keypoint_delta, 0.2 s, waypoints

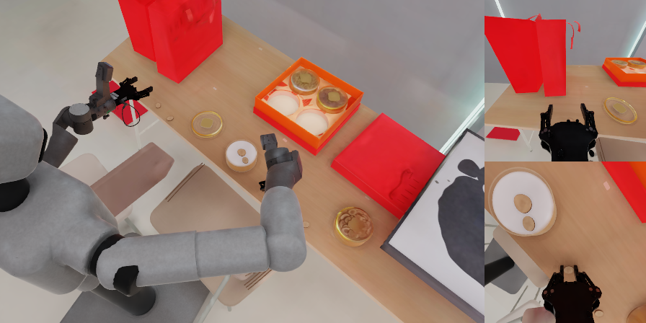R 93 1083 543, -2 98 21, 99 -1 13, 25. L -364 962 900, 59 25 77, 80 -1 -61, 70. Camera 1096, 0 86 51, 100 0 0

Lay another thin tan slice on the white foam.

R498502498506500501494500499
